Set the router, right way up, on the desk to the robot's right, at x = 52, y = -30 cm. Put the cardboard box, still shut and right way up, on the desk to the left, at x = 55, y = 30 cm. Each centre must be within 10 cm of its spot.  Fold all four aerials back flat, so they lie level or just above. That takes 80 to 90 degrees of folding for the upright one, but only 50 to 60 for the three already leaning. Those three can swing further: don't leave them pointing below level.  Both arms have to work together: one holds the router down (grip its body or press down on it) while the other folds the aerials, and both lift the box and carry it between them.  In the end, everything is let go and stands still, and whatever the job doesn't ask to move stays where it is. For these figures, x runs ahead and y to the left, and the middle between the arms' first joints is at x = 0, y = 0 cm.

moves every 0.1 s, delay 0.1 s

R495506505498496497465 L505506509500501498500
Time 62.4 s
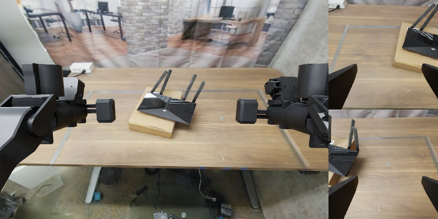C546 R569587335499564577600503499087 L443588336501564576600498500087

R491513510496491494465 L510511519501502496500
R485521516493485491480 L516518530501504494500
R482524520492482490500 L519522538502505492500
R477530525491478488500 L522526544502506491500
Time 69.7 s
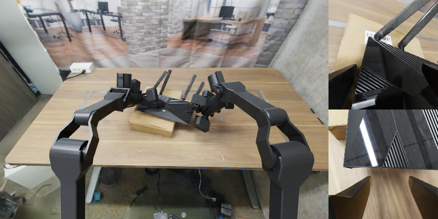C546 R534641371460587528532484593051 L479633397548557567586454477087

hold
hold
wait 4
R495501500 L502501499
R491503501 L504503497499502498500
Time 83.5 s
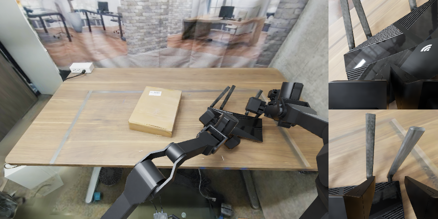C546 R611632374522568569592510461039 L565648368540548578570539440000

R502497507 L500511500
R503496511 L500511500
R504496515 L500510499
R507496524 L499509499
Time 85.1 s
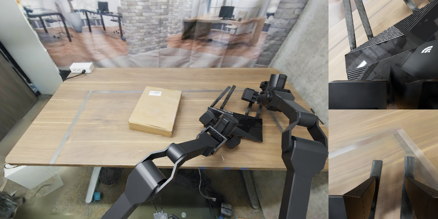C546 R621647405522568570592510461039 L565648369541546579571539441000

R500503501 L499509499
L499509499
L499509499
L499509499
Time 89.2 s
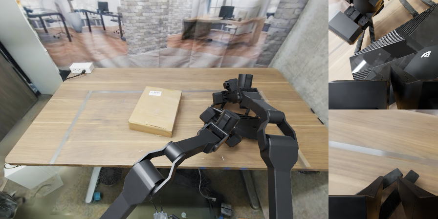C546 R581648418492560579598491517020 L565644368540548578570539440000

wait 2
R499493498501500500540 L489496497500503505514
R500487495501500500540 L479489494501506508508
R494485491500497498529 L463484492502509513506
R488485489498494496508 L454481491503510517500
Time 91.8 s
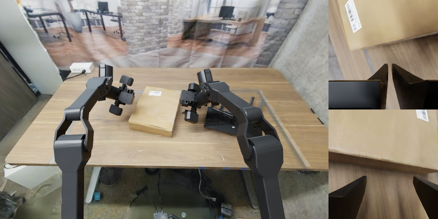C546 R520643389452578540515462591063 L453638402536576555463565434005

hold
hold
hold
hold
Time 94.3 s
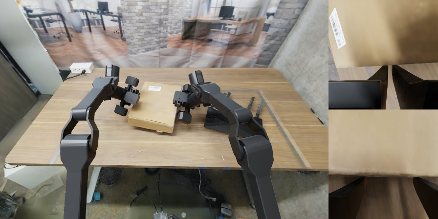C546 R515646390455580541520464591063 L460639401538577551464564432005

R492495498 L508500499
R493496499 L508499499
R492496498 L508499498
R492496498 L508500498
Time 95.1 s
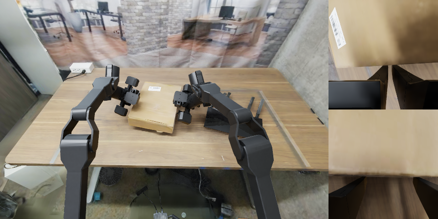C546 R515646390455580541520464591063 L460640401538577551464563432005

R492496498 L508499499
R493496499 L508499498
R493496499 L508499498
R480493495501497503500 L496497494499501500500
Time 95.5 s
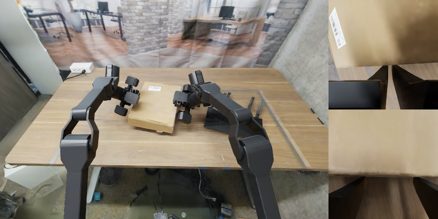C546 R515646390455580541520464591063 L460640401538577551464563432005

R469490491502496504500 L484494490498500500500
R454488486502494505500 L470494484497499502500
R447488484502493506500 L462494481496498502500
R443490483501493506500 L459495479496498503500
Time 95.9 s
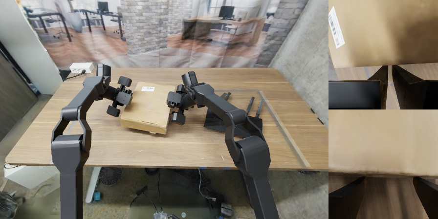C546 R502643386450577540517464592063 L447637396534580550465560428005

R442491482501493506500 L458497479495497503500
R444494482502493506500 L459500480496498503500
R444496482502493507500 L460503480496498502500
R447500483501494506500 L462506482496498502500
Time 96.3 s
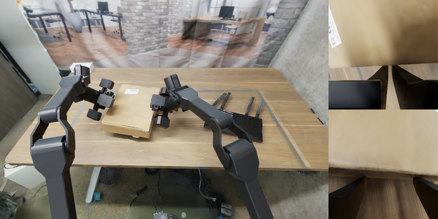C546 R485643381444574537514464592063 L430636389528583547466555424005

R448502483501494506500 L465508483496499502500
R453506485502494506500 L470512485496499502500
R458508486502494505500 L475515487497499501500
R470509489501495504500 L486516492
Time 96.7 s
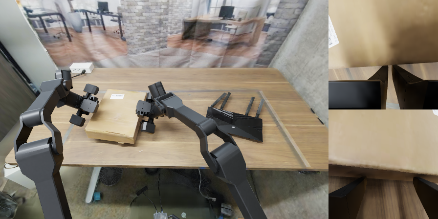C546 R467648376437570535511464593063 L411640381522587544468549419005

R478508492501496503500 L495516496498501499500
R486506495501497502500 L503513500
R490504495 L507510501
R492501495 L508508501
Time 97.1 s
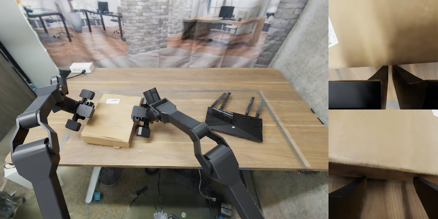C546 R463652375436569533510465593063 L408644380521588543468548418005

R493501496 L508508501
R494500495 L507507501
R496500495 L505505501
R500500494 L501502502
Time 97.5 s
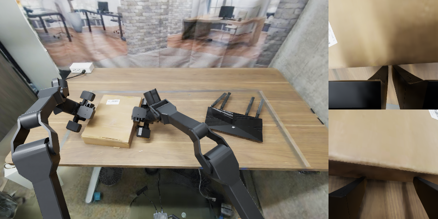C546 R463653375435568534510464593063 L408647380522588543468548418005

R504499494 L498500502
R506499494 L495499503
R508499496 L492498503
R506499498 L494499501
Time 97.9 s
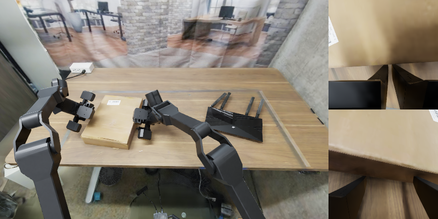C546 R464653373433567532508464593063 L408647381525587542467549419005

R503500499 L497500500
hold
hold
hold
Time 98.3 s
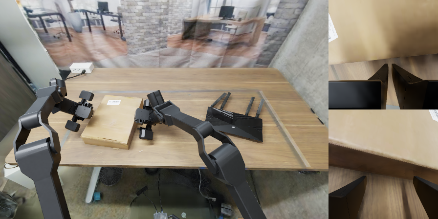C546 R465653373433567532508464593063 L406647381525587542467549419005

hold
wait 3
R508496498501501500523 L491496501501500502540
R516491496502501499523 L482492501501500503540
R518479489501500499511 L482480493501499502540
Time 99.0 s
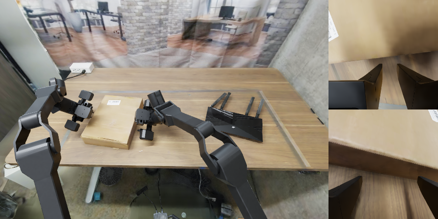C546 R467651372433567533508463593082 L405646382525587543467549420030

R515470482501499499500 L485471484501498502540
R512467478 L489469481501498501531
R509469478500498499500 L491469482501499501513
R507477483 L494476485
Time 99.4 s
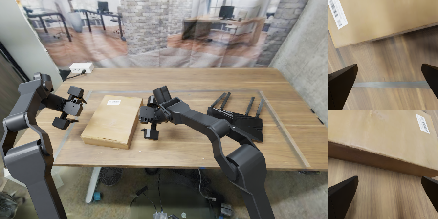C546 R473638364434567533507461592086 L398634375522587545467549419086

R506482488 L495482488500499501500
R503491494 L497490494
R502497498 L500497498
hold
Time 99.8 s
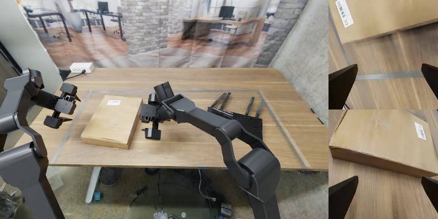C546 R475634361434567532505461592086 L397629373521587545467550419086

hold
hold
hold
hold
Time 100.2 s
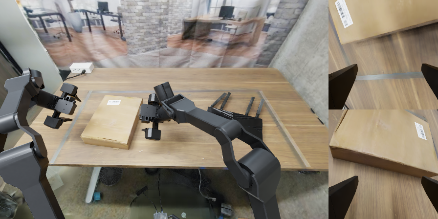C546 R475634361434567532505461592086 L397629373521587545467549419086

hold
hold
hold
hold
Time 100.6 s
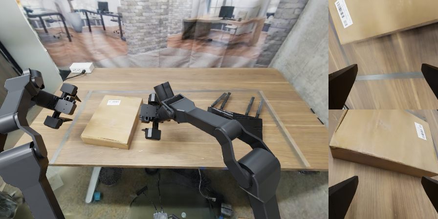C546 R475634361434567532505461592086 L397629373521587545467549419086

hold
hold
hold
hold
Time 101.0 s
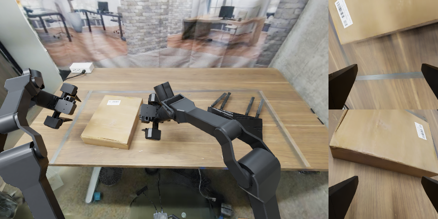C546 R475634361434567532505461592086 L397629373521587545467549419086

done
